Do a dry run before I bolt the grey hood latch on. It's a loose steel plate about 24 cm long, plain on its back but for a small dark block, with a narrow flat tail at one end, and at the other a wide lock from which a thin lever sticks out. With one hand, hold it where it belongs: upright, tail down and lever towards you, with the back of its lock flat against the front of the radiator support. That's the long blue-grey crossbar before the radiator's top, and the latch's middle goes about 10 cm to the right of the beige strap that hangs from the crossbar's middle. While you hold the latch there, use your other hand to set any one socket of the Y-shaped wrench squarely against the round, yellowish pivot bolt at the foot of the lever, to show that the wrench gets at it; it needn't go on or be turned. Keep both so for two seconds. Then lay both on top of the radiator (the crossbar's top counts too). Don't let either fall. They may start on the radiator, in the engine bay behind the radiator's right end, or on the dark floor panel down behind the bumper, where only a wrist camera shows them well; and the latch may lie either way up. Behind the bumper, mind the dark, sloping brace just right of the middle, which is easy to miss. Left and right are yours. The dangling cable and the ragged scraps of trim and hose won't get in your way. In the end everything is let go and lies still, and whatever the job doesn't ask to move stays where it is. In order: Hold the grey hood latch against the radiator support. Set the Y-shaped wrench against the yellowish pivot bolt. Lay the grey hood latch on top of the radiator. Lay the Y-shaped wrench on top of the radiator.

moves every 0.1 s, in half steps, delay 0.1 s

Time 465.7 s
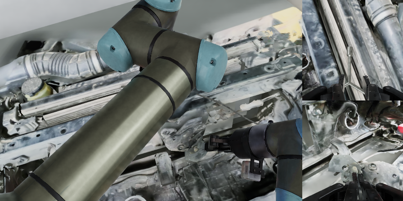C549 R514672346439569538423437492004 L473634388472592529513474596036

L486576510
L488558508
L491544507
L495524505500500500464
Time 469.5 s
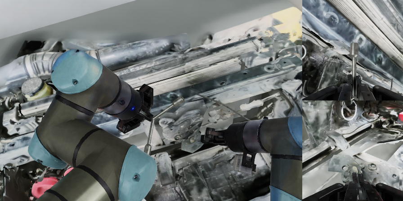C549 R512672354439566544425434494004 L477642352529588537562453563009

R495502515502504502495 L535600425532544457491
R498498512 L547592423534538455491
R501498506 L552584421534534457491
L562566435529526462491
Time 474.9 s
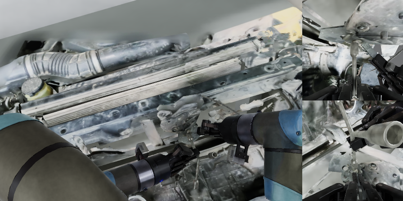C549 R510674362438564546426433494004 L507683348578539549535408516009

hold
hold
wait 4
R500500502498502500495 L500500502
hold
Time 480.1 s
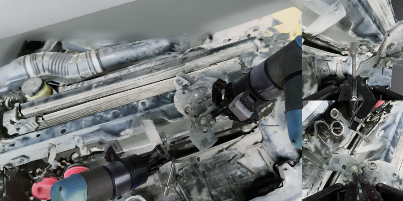C549 R519640355449583525441446560004 L487661339559557557559421517009

R483434588439548524495 L404418565507494554491
R475440589441542527495 L399420560504502563491
R474460581448530530495 L396432566502512573491
R477472575456520531495 L396444578502516573491
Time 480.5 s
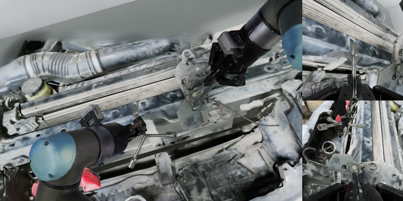C549 R516628371441581509471469591004 L469647352534571562583446516009

R491492565468512531495 L400468601501518565491
R502500563475508530495 L404484614503516557491
R513512555482506525495 L407502620502512547491
R515516553484506524495 L408508614503510541491
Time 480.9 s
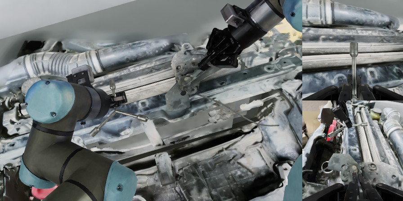C549 R515627383427568498483485597004 L450640371510579561598484506009

R513528541489504516495 L427524585501506529491
R509536530492502511495 L448532558501504520491
R506538513 L478536525498502510491
R503536507 L492530511
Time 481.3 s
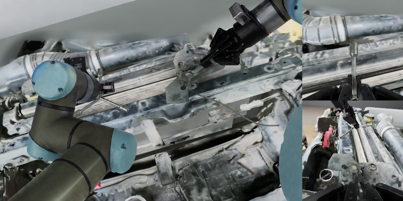C549 R517632390421561495487490599004 L438644385498579562600501502009

R502524502 L502522500
R500518502 L500518498
R500510500500500500537 L500510498500500500533
R500506500500500500537 L500508498500500500533
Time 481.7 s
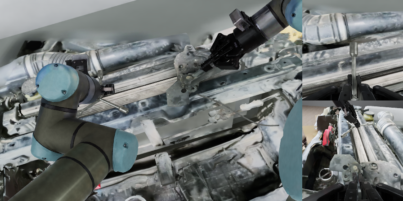C549 R517636390420560495487490599005 L437646386497579562600502502009

R500504498500500500537 L502506498500500500533
R500502500500500500525 L502504498498500500521
R510492500500500500513 L502488488498500500509
R518482501 L504470478
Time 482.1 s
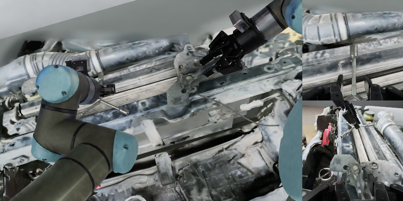C549 R517636390420560495487490599041 L437647386497579562600502502042

R540460503 L504436462
R556442505 L504420454
R570428506 L504412450
R570426504 L504416452
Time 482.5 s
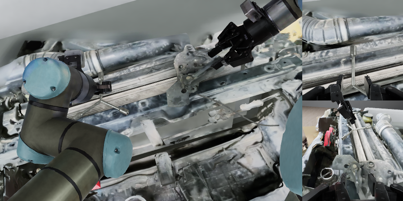C549 R525629391420560495487490599042 L437636379497579561600502502042

R554444503 L504442466
R538462502 L502464478
R516484501 L501488492
R508494501 L503492496
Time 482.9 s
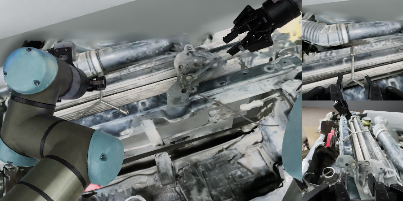C549 R534619391420560495487490599042 L437626373497579561600502502042

hold
hold
hold
hold
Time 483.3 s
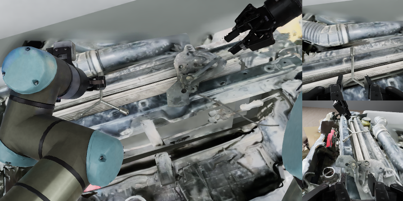C549 R534619391420560495487490599042 L438626373497579561600502502042

hold
hold
hold
hold
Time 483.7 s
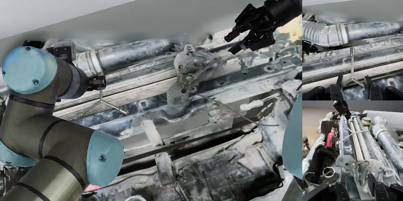C549 R534619391420560495487490599042 L438625373497579561600502502042

hold
hold
hold
hold
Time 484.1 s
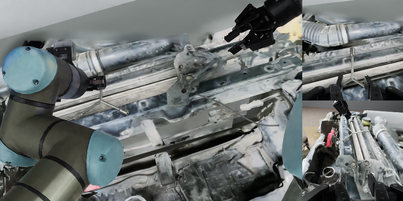C549 R534619391420560495487490599042 L438625373497579561600502502042

done
